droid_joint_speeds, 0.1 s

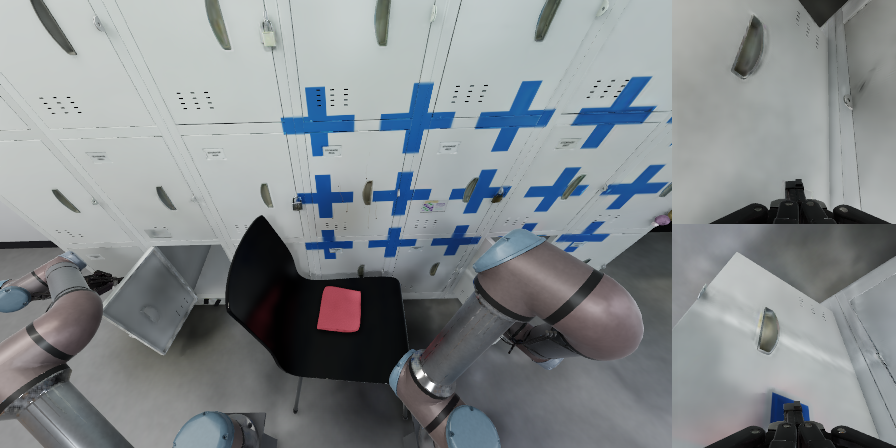R joints 38 -66 134 -195 -82 -12, 478 -639 53, 48 -39 -78, 61 79 -2, 0. L joints 143 -27 44 -76 -142 121, 515 857 66, 45 -73 -52, 81 57 -11, 0. Camera -51 -15 982, 68 1 -73, -1 -100 -2

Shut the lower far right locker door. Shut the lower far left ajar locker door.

[0.00, 0.00, 0.00, 0.00, 0.00, 0.00, 1.00, 0.00, -0.07, 0.15, -0.12, -0.03, -0.03, 1.00]
